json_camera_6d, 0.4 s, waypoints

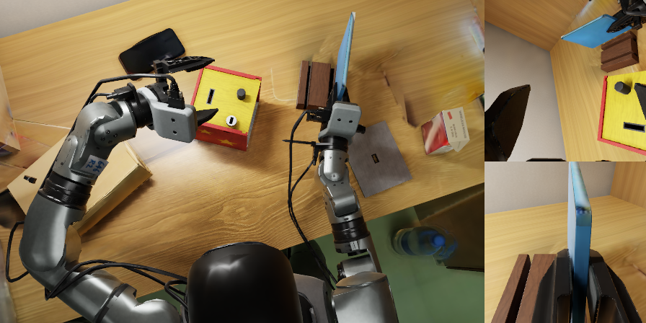R 186 -139 894, 14 -95 26, 99 14 -2, 8. L -51 -115 719, 83 -35 43, 2 79 61, 81. Camera 942, 0 -19 -98
{"right": {"position": [0.186, -0.139, 0.894], "rotation": [0.019, -0.264, -0.964, 0.990, 0.137, -0.018], "gripper": 0.008}, "left": {"position": [-0.051, -0.115, 0.719], "rotation": [0.559, 0.495, -0.666, 0.020, 0.794, 0.608], "gripper": 0.081}}

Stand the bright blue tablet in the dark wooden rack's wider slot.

{"right": {"position": [0.182, -0.135, 0.900], "rotation": [0.003, -0.262, -0.965, 0.992, 0.121, -0.030], "gripper": 0.000}, "left": {"position": [-0.051, -0.115, 0.719], "rotation": [0.558, 0.497, -0.665, 0.020, 0.793, 0.609], "gripper": 0.082}}
